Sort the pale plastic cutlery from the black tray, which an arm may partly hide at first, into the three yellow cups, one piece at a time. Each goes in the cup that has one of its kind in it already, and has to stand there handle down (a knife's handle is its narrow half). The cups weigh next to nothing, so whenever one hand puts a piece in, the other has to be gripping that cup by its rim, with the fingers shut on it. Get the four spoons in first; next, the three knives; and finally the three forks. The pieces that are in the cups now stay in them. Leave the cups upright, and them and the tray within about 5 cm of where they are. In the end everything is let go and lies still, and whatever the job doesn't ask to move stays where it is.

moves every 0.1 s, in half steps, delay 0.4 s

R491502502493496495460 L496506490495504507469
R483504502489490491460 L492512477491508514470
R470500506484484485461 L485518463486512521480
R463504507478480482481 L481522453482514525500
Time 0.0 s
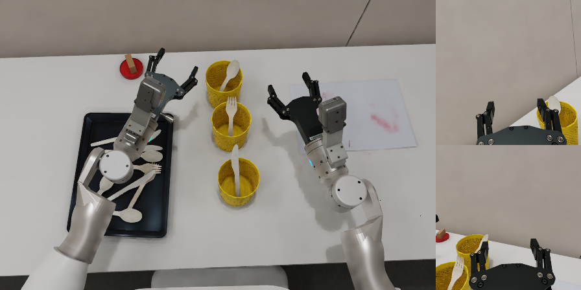C568 R538667355465498593593494535073e582671214 L482662366543492590588524459073e421673230

R460498507478478482492 L478524450480514529500
R460498507478478482500 L481522450480516529500
R459498508477478481500 L481522450482516528500
R460500510477480481500 L476522451483516529500
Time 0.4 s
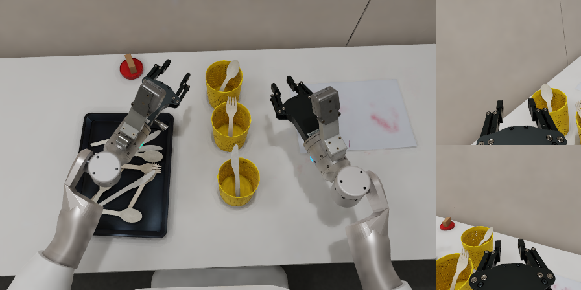C568 R534669355458511590590491543027e585670218 L480666360550504587582529451043e415670228

R463502510477480481500 L478520450482516530500
R461504508477480481500 L479522448480514529500
R461502511477480478500 L482522448482516528500
R459504511477480478500 L481526447482516528500
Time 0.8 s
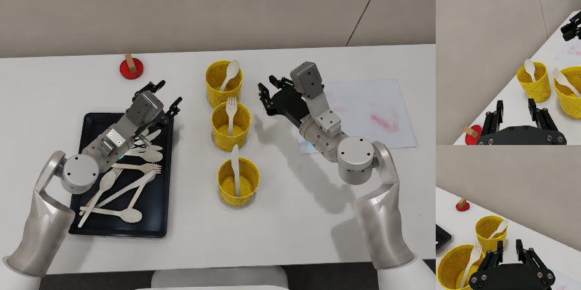C568 R526671356447533578580489558023e590665230 L476672350556527578569537438043e403663226

R460506513477482478500 L478526447482516530500
R460510513475484476500 L480526445482516530500
R457510512477484475500 L478524447480516529500
R456510514478486474500 L480526445480516529500
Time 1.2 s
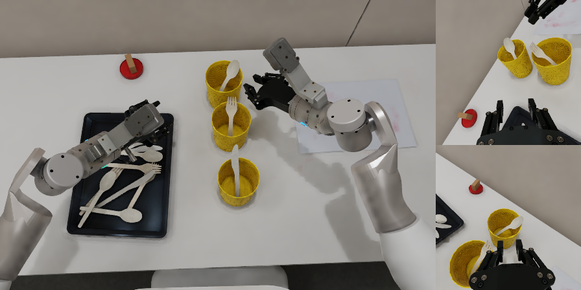C568 R518673357443554562569491571023e591658246 L472678339556549567554540426043e394655226

R456514514477488472500 L478526447483516529500
R454514512477488472500 L480526445482516528500
R458514514477488472500 L478526447480516529500
R460516515479488471500 L478526447480516529500
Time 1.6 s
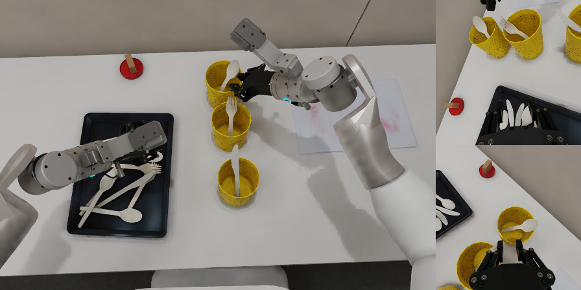C568 R510675359448573544559494580023e587646264 L468684327550569552536537415043e389646228

R480508513488494481500 L480526445480516529500
R497500508498500491500 L480528445480516529500
R506502503 L480528445482518528500
Re506488503 L480526445482518528500
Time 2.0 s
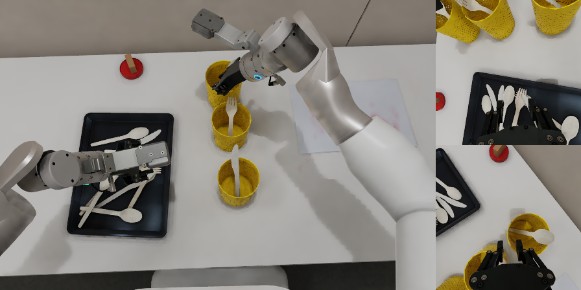C568 R500679360459588526551498586023e576632278 L463690316539585535519530407043e386640232

Re506488503 L489514467488510517500
R507498505 L493512471491508514500e499470525
L487518468489510518500e499466528
L483518467488510519500
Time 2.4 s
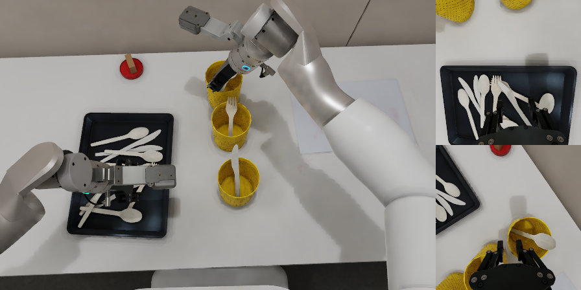C568 R499680362464591522550498587023e570626282 L459695306526594521505520402043e386636237

L492508483494506511500
L493506487495504507500
L492508483494504508500e501472518
L494510481493504510500e502468523
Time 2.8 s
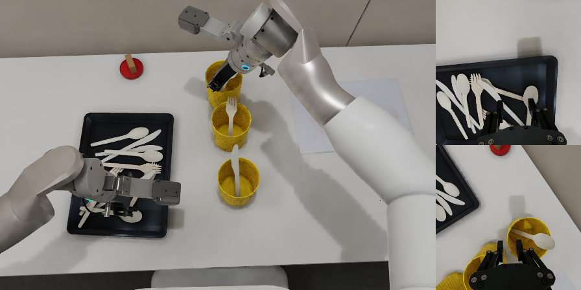C568 R499680362465591523550498587023e570624283 L456700297513599509494510401043e386631242

L491506490495504510500
L493506490497504508500
L493506490495504507500
Re507488502 L496506487495504507500e502474517
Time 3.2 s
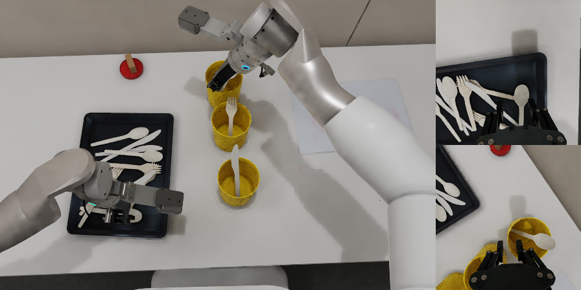C568 R499680362465591522550498587023e570624283 L455701294508600505491505401043e386628244

Re507488502 L495506491497502506500e502468517
L493502498
hold
R494502497
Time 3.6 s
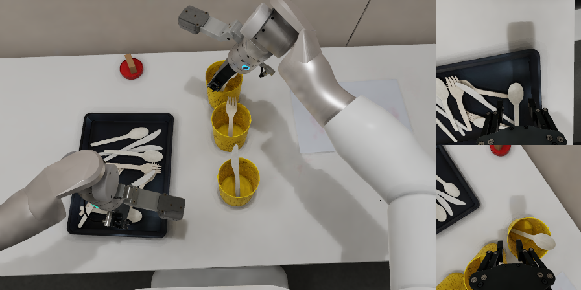C568 R498680362464591522550498587023e570624283 L453703291502600501487501401043e387625247

R496502498
hold
hold
hold
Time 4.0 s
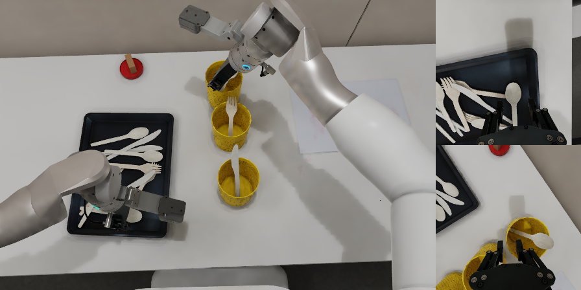C568 R499679362465591523550498587023e571623283 L453703290500600500486500401043e388622249

hold
hold
hold
hold
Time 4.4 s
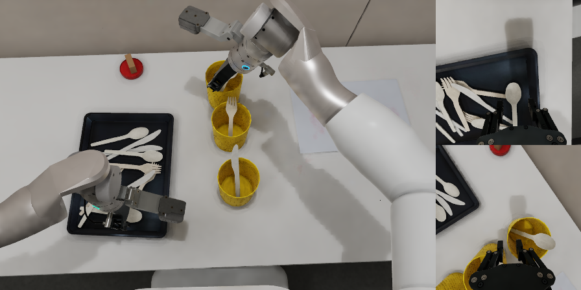C568 R499680362465591522550498587023e571623283 L453703290500600500486500401043e388622249

R499504499 L497500500500500500481
R499508499 L493500501500500500481
R496512498 L487502501500500500487
R493514498 L484502504e493476495
R496512498 L487502501e494472500
R497514500 L483500505
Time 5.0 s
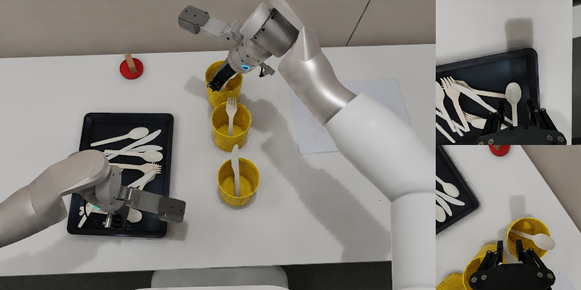C568 R499680362465591523550498587023e571623283 L452703290500600500487500401032e387621249

R497514500 L484502504
R499514499 L489502502
R500514500 L489502502
R500514500e503496500 L486502502e494478497
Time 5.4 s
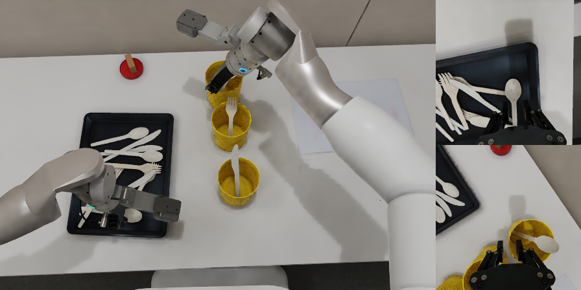C568 R498682362465591523550498587023e570624283 L450704291500600500487500401024e386619249

R500512500e504494502 L486502502e496476498
R506512503 L483500505
R506514503 L484502504
R503514500 L489504502
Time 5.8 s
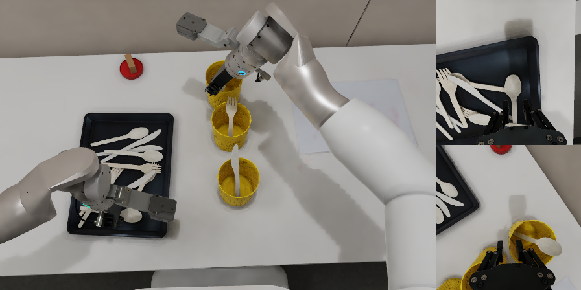C568 R497685362464591522550498587023e569625283 L448704291500600500487500401024e386618248

R500516497 L491506502
R501516499 L490510501
R501516499 L492510500e500488500
R501516499 L493512498e500488503
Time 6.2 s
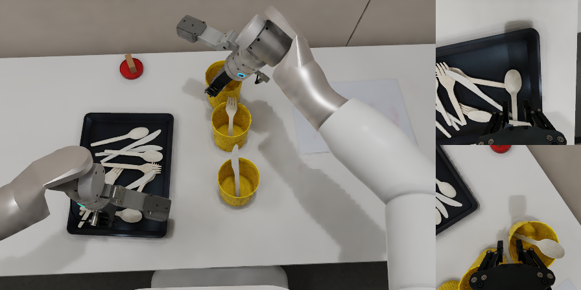C568 R497687362464591523550498587023e569624283 L445705291500600500487500401024e385615247

R501516499e503496500 L496512501
R501514499e504494502 L500512500
R507506502 L501514499
R507502502 L500516497
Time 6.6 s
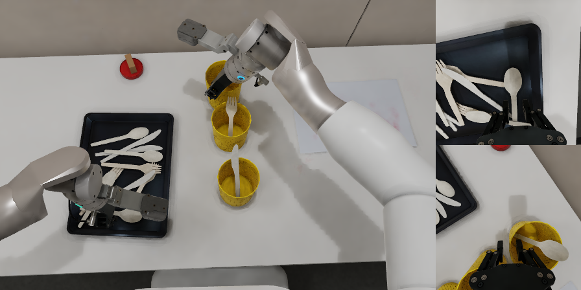C568 R497689362464591523550498587023e569625283 L444706292500600500487500401024e384614246

R504500502 L499514496
L502514496
L503514497
L502514496
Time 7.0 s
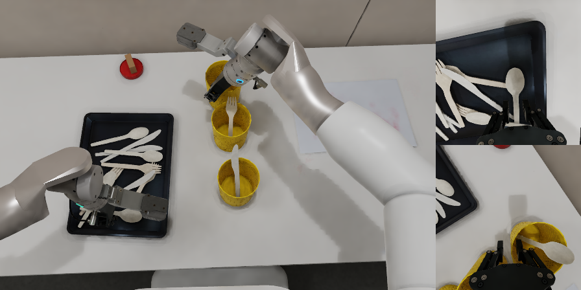C568 R497691362464591522549498587023e569625283 L443709292500600500487500401024e385614247

L500512497
L500512497
Re506488503 L500510497
Re506486503 L502510496
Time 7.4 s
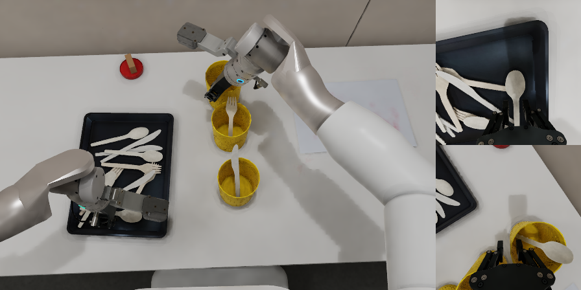C568 R497691362465591523550498587023e569625283 L443711292500600500487500401024e385615248

R506500503 L502510496
L500510494
L500510494
L502510493
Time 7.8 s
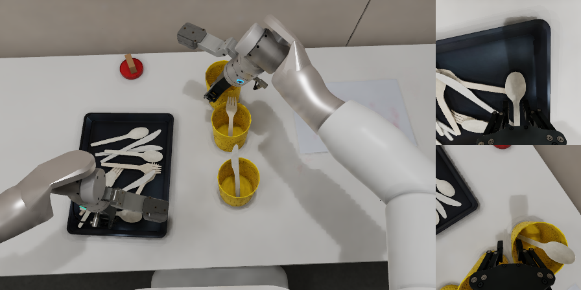C568 R497691361464591522550499587023e569624283 L443713292500600500487500401024e385616248

L502510493
L500500500
R500500500
L500498500
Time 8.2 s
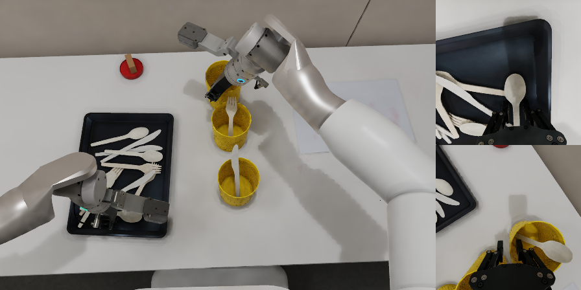C568 R497691362465591522550498587023e569623283 L443714292500600500487500401024e386616248

hold
R500500500500500500478 L500502497
R500500500500500500478 L500504497
R500500500500500500488 L500504497500500500490
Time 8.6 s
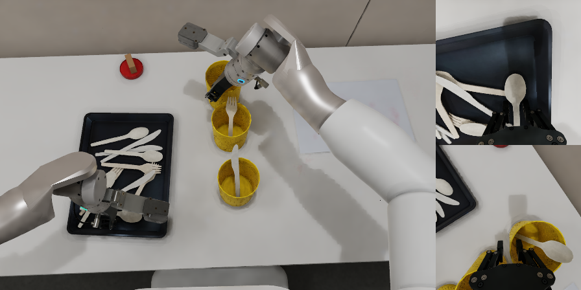C568 R497691362465591523550498587023e570623283 L443714292500600500487500401024e386616248

L500506497500500500490
L500504494500500500479
L500504494500500500484
L502492496500500500488
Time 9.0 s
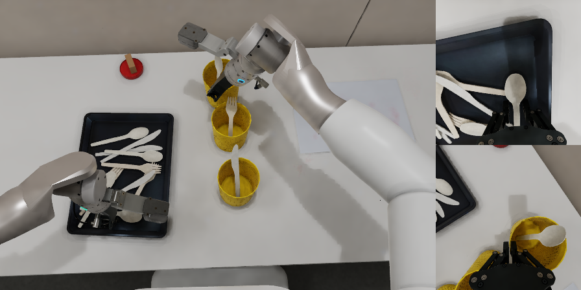C568 R497691362465591523550498587004e570623283 L443714292500600500487500401022e386616248

L501480499500500500488
Re503488503 L510474499498500486488
Re503486503 L517474501497500473490
R506500503 L520476501497500473490
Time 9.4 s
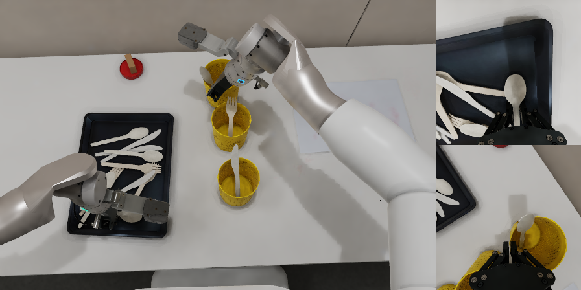C568 R497691362465591523550498587004e570623283 L443714292500600501487501401013e385616247

L524480500497500476490
L526480498498500477490
L521480499498498480490
L511486500499498487490
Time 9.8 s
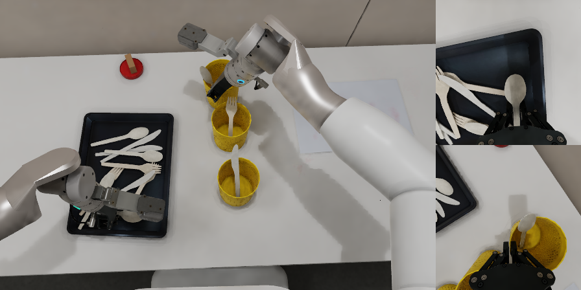C568 R497691362465591523550498587004e570622283 L446710291511599498487500401013e383615243

L504486502
L503484500
Re500484503 L504480499
Re501484504 L503480500
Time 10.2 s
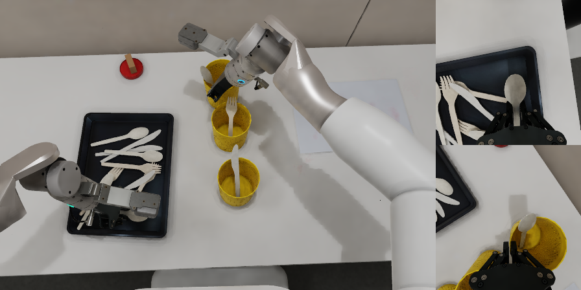C568 R497691362465591522550498587004e570622283 L451706291526596496487500401013e381615239

R503500503 L503482500
L504482502
R497500497 L504484499
R497500497 L503490500
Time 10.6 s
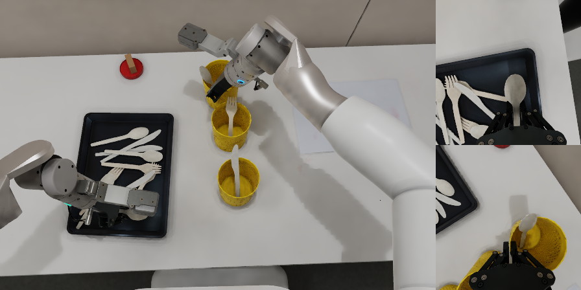C568 R497691362464591522550498587004e570621284 L451703291527596496488500401013e381614238

L501494499
hold
hold
hold
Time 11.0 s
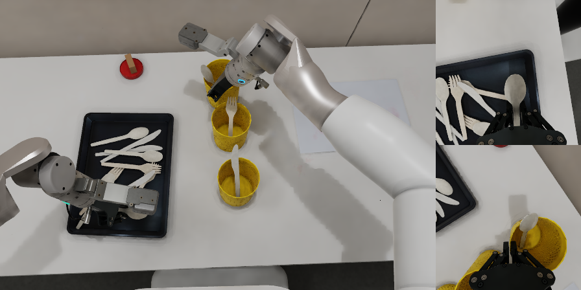C568 R497691362465591522550498587004e570620284 L452701291527596496488500401013e380613238

hold
hold
hold
hold
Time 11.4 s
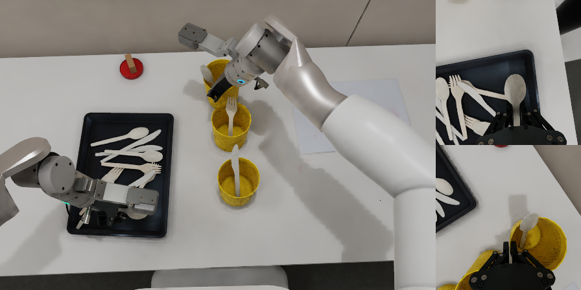C568 R497691362465591522550498587004e570620284 L452700291527596496488500401013e381613238

L519488515499498496490
L537476528498496489490
L548468543499496487490
L548468546498494486490
L552466547498494486490
L530480532499496490490
L531478531499496490490
L542472537496494487490
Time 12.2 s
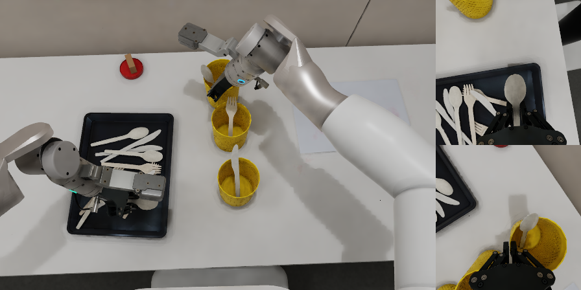C568 R497691362465591522550498587004e570620284 L459695296535594495490499401013e382614243

L553468546498494486490
L531480531499496490490
L530480532499496490490
L538476541496492484490
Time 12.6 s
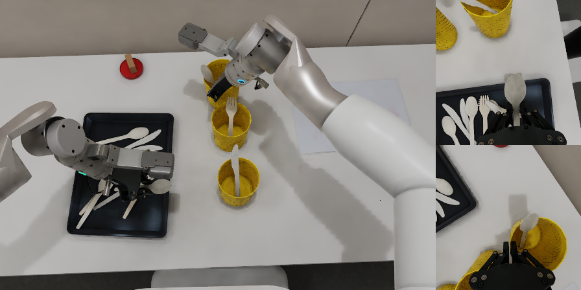C568 R497691362465591522550498587004e570620284 L467690302543590495493497400013e385614248

L549470550498492480490
L530484535500494489490
L527484538499492487490
L533476548496488481490
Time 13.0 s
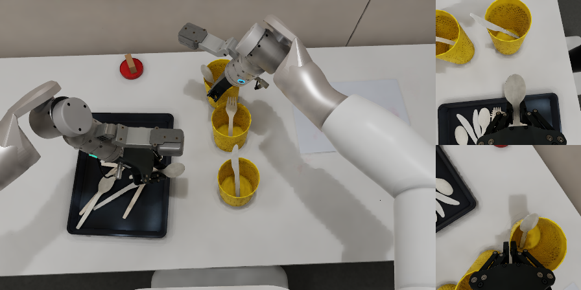C568 R497691362465591522550498587004e570620284 L475684309551586495497496400013e389615253

L537474558498488477490
L534476561500486476490
L530476565500484476490
L523482552499486479490
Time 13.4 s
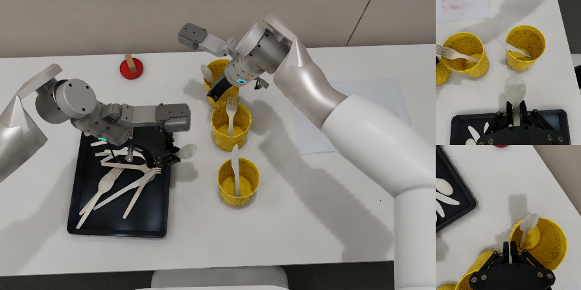C568 R497691362465591522550498587004e570620284 L483679317561580497502494400013e392617257

L522484553499484479490
L522482562498482474490
L515486549501486480490
L512490551501486480490
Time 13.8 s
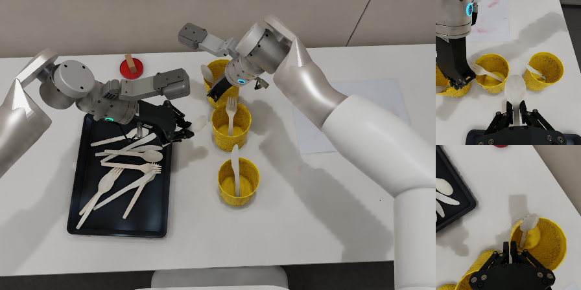C568 R497691362465591522550498587004e570620284 L489673329573568503510493401013e396620261

L516486561500482473490
L509492548499486482490
L508494547499484482490
L512484563500480473490
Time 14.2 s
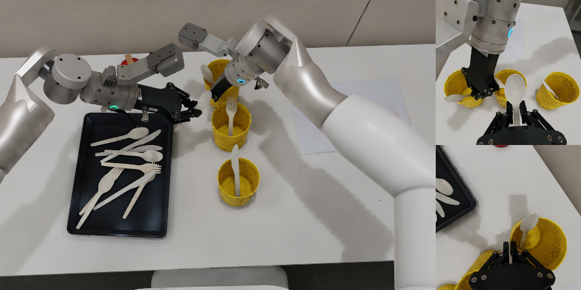C568 R497691362465591522550498587004e570620284 L493669339582556511519491402013e399624263

L507496543499486482490
L505498544499486482490
L510486561500480473490
L505496544499486482490
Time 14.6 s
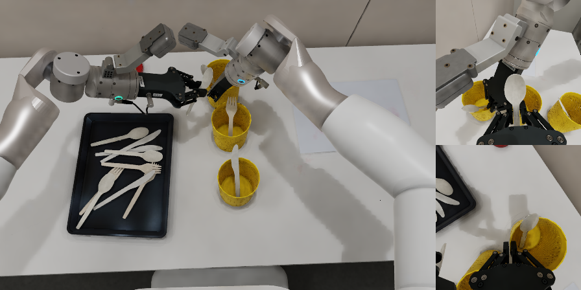C568 R497691362465591522550498587004e570620284 L496666349588544519527488405013e402627264

L505496544499486482490
L507486561500480473490
L505490547501486480490e531530507
R500504497 L504496548501484480490
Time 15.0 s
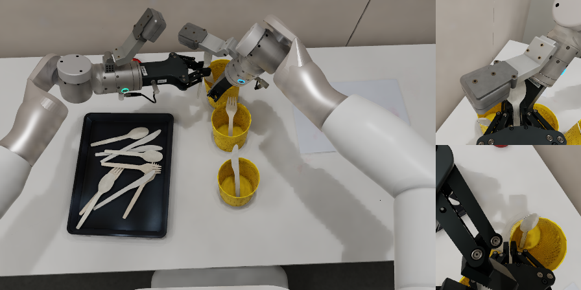C568 R497691362465591523550498587004e570620284 L498663360591528531536482409012e407633266

L507506561500480473490
L509538551498484477490
L506564533498488486490
L501552516497494494490
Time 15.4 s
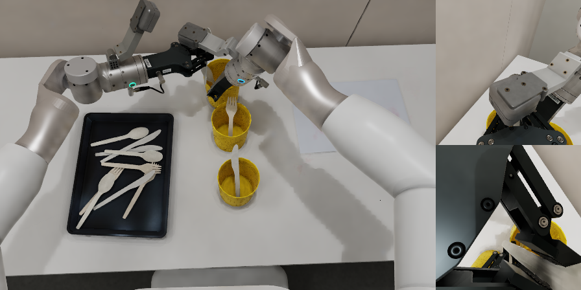C568 R497691362465591523550498587004e570619284 L499660370590515540542476413012e413638268

L501546504
L500544503
L503548500
L501536499
